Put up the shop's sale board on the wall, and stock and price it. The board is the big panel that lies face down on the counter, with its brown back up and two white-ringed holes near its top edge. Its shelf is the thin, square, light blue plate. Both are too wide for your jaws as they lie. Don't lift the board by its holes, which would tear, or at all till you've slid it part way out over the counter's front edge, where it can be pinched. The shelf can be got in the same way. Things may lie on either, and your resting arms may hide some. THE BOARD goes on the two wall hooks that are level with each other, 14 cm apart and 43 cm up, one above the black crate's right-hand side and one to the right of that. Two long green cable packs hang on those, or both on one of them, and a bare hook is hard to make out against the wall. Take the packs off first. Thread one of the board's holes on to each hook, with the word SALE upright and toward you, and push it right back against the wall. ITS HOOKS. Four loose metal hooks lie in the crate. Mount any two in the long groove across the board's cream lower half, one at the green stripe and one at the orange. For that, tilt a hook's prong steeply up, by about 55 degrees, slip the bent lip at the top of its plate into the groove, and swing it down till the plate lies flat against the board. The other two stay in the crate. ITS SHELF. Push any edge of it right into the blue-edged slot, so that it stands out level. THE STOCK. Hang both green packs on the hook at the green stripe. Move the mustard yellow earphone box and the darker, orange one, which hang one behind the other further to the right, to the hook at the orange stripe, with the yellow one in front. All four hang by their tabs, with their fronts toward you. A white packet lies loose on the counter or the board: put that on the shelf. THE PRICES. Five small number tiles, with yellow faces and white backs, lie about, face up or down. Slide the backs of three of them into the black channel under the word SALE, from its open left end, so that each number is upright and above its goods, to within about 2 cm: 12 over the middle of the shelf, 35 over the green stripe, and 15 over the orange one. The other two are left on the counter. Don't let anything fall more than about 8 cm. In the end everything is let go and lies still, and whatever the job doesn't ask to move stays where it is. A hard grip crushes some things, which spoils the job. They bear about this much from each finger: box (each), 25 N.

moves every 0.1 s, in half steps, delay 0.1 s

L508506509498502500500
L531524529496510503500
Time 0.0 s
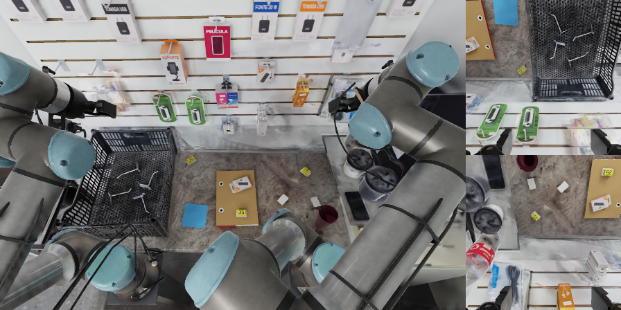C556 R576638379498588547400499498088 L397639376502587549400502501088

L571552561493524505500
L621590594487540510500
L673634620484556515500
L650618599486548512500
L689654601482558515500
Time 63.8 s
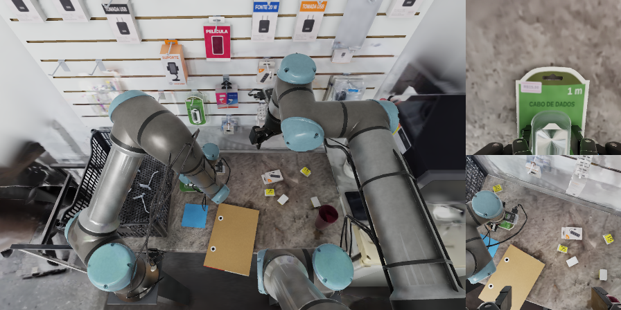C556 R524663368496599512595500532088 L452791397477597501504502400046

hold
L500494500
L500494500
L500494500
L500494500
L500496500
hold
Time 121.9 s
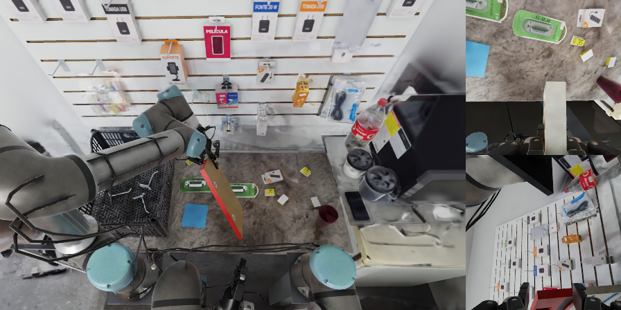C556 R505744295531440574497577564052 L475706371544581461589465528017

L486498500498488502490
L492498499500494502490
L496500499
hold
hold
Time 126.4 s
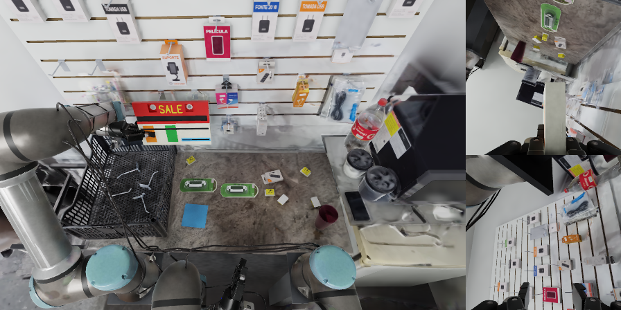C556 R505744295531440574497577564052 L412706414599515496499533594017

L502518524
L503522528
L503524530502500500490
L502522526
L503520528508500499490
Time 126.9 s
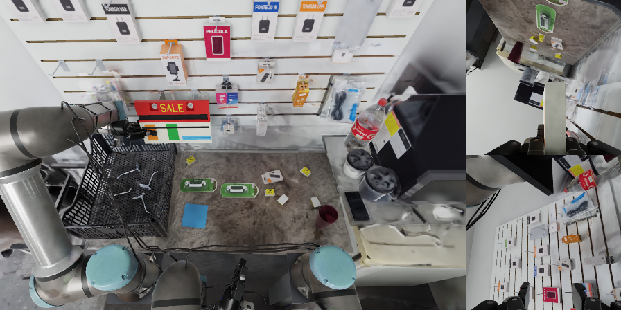C556 R505744295531440574497577564052 L412709418599515496499533594017

L503520528514500500490
L503518530518500499490
L501518530518500501490
L501514530518500501490
L501512528518500501490
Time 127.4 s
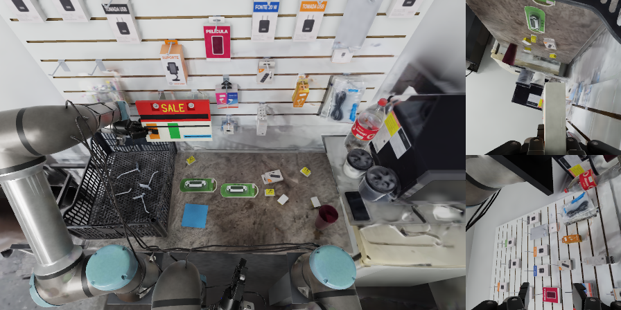C556 R505744295531440574497577564052 L412712423599515497499526597017

L502510526518500499490
L502508524516500499490
L502508522514500500490
L501506520514500500490
L501506518512500500490
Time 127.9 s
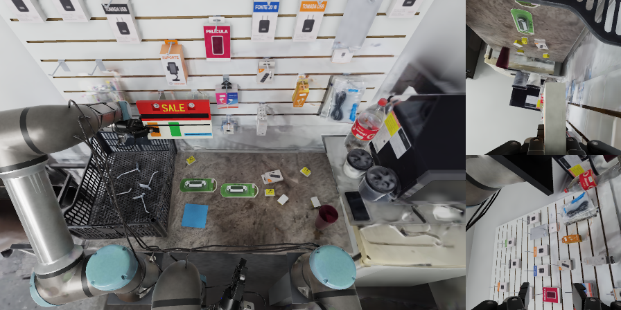C556 R505744295531440574497577564052 L412713426599515499499518598017

L502504514510500500490
L502504512508500501490
L502504512508500501490
L502504512508500501490
L502502512508500501490
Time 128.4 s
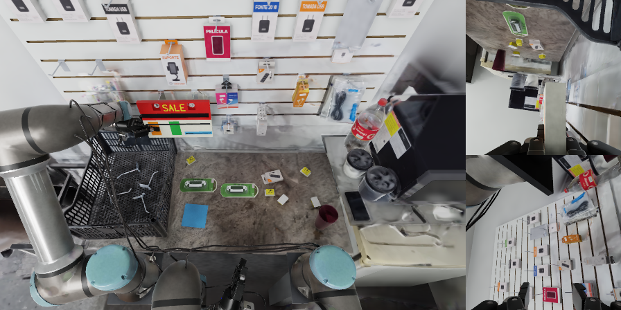C556 R505744295531440574497577564052 L412714428599515500498513599017

L502502510508500499490
L502502510508500499490
L502502510508500499490
L501502508506500499490
L501502508506500501490
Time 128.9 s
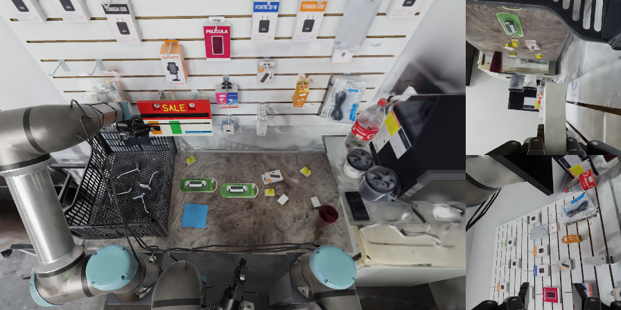C556 R505744295531440574497577564052 L412715430599515500498509600017

L501502508506500501490
L502502510506500501490
L501502508506500501490
L501504508506500499490
L501502508506500499490
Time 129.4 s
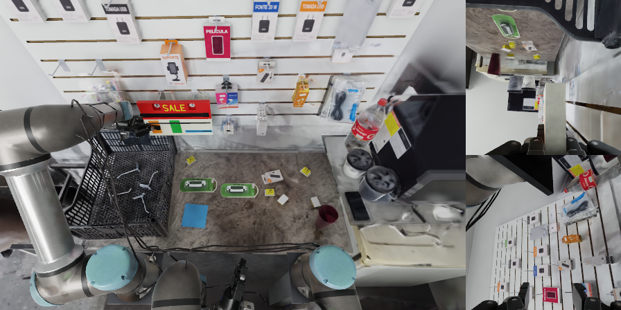C556 R505744295531440574497577564052 L412715431599515501498505600017

L501502508
L503502506
L503500504
hold
hold
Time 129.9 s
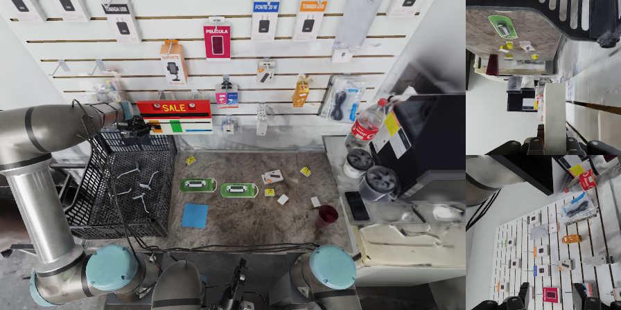C556 R505744295531440574497577564052 L412715432599515501498503600017

hold
L502500500500500500527
L500500500500500500527
L500500500500500500527
L500500500500500500527
L500502500500500500519
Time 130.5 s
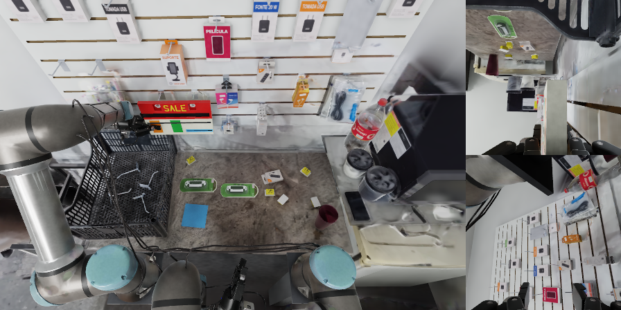C556 R505744295531440574497577564052 L413715432599515501498503600033

L500502500500500500505
hold
hold
hold
hold
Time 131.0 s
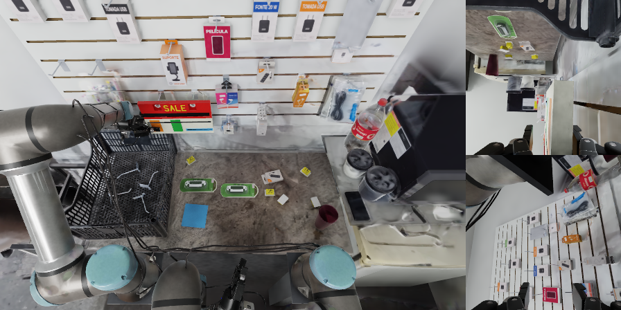C556 R505744295531440574497577564052 L413715432599515501498503600045

hold
hold
hold
L488498500
L476496500
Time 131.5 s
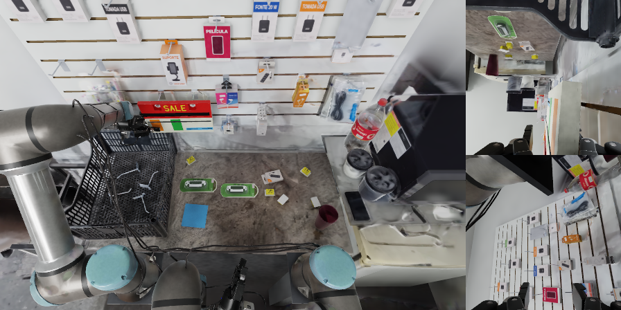C556 R505744295531440574497577564052 L413715432599515501498503600045

L471494499
L464492500
L459492499
L461494498
L457494499
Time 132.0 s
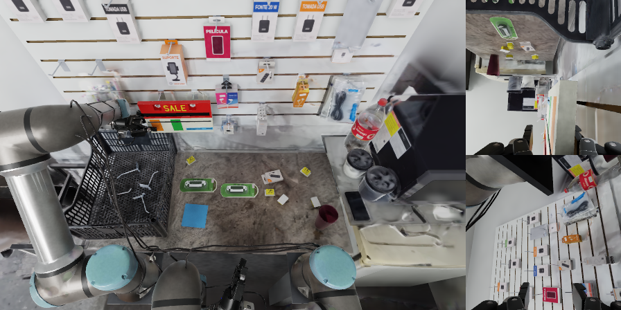C556 R505744295531440574497577564052 L409715432599515501498503600045

L455492499
L460494500
L458492501
L458492501
L460494500
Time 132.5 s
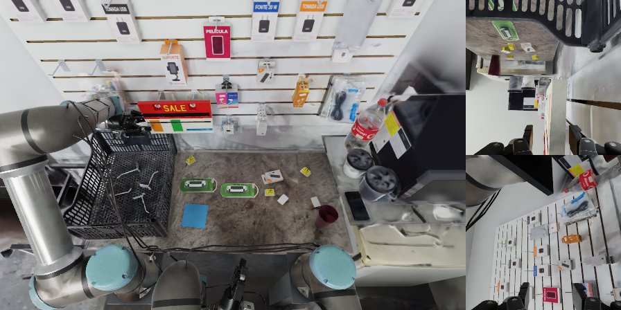C556 R505744295531440574497577564052 L402714432599515501498503600045

L459494499
L461494498
L463494498
L467494499
L471494495500500500488
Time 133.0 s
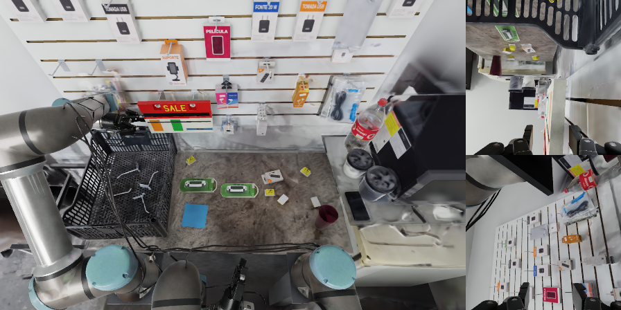C556 R505744295531440574497577564052 L397713432599515501498503600045

L476494492500500500488
L478494489500500500488
L482494489
L484494488
L486494490
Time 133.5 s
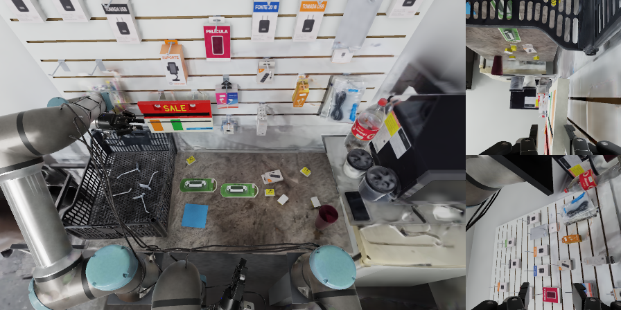C556 R505744295531440574497577564052 L394712430599515501498504600033

L486494490
L489494492
L491492491
L491492491
L492492491
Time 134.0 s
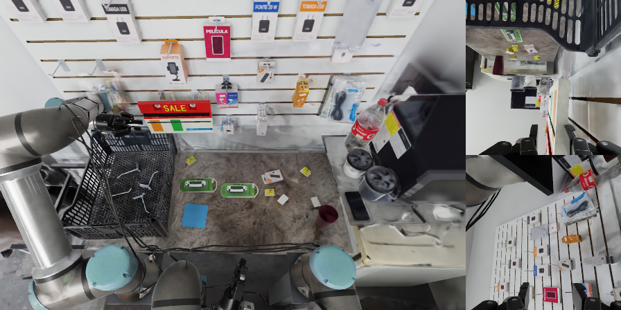C556 R505744295531440574497577564052 L392712429599515501498504600033

L492494491
L494494491
L494494491
L494494491
L494494491
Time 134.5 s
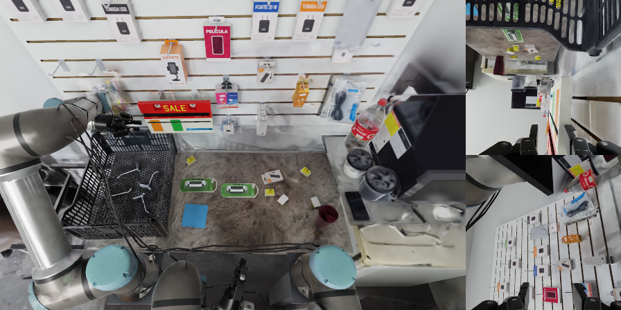C556 R505744295531440574497577564052 L392712428599515501498504600033

L495494493
L495494493
L495494493
L494494491
L495494493
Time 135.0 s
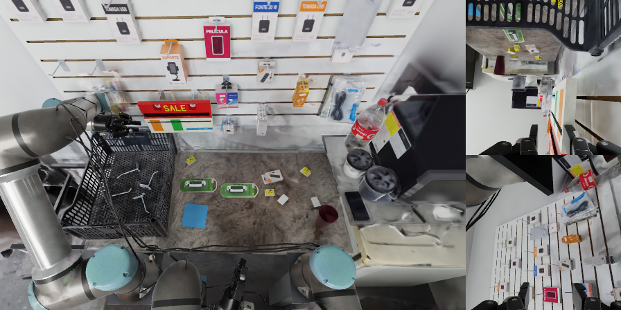C556 R505744295531440574497577564052 L391712427599515501498504600033

L495494495
L495494497
L498494498
L498494498
L498496498
hold
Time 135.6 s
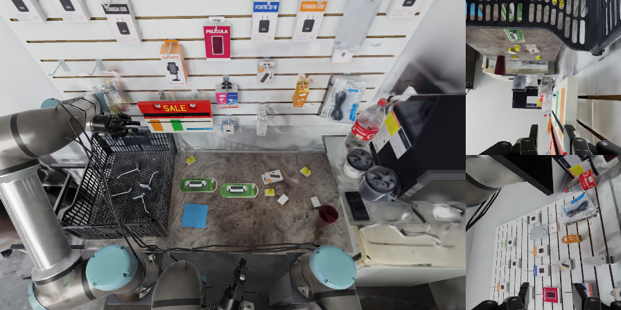C556 R505744295531440574497577564052 L391711426599515501498503600033

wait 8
L501498496502502502500
L503494479509506507500
L504488453520510511500
L508480422533516519500
L509476391545522527500
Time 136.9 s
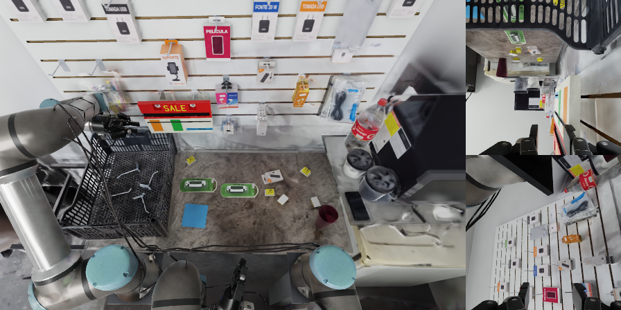C556 R505744295531440574497577564052 L391710424599517500500500600033

L508478365554526534500
L507484343562530543500
L502494327569532548500
L499506320571534553500
L493518321572532557500
